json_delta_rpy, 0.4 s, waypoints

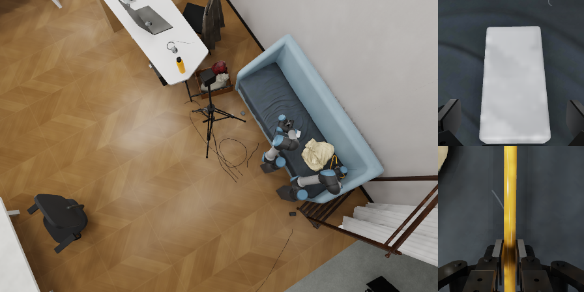R 521 -213 508, 1 -1 -100, 64 -77 1, 10. L 374 479 599, 39 -50 -78, -79 -61 0, 85. Camera -713 368 3077, 9 15 -98, 86 -52 0

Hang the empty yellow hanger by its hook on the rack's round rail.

{"right": {"position": {"x": -27.3, "y": 49.9, "z": 186.2}, "rotation": {"roll": -8.9, "pitch": -14.4, "yaw": 5.0}, "grip": 0.00}, "left": {"position": {"x": 0.3, "y": 0.2, "z": 0.2}}}
